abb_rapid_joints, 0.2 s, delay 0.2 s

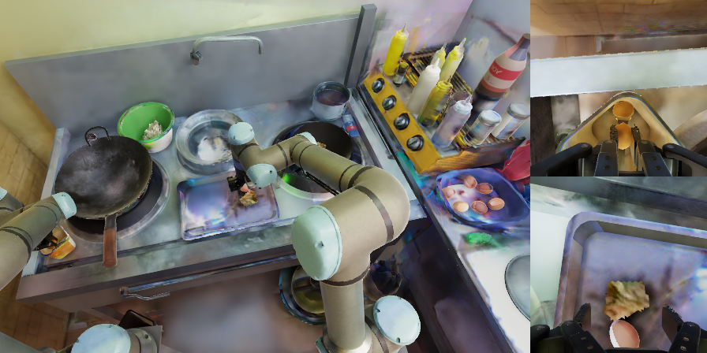R joints 113 -67 98 -122 -91 7, 504 -18 96, 0 0 -100, -29 96 0, 75. L joints 114 -78 120 -133 -90 113, 381 686 59, 0 1 -100, 100 3 0, 15. Camera -121 -46 1085, 56 -3 -83, -9 -100 -2
T_ROB_R: MoveAbsJ [112.6,-67.1,98.2,-121.7,-90.6,6.7], vmax, fine, tool0;
T_ROB_R: g_MoveTo 74.9;
T_ROB_L: MoveAbsJ [113.9,-77.9,120.3,-132.8,-90.1,112.9], vmax, fine, tool0;
T_ROB_L: g_MoveTo 14.9;

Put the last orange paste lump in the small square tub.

T_ROB_R: g_MoveTo 75.1;
T_ROB_L: MoveAbsJ [113.9,-77.8,120.5,-132.9,-90.2,112.8], vmax, fine, tool0;
T_ROB_L: g_MoveTo 15.9;
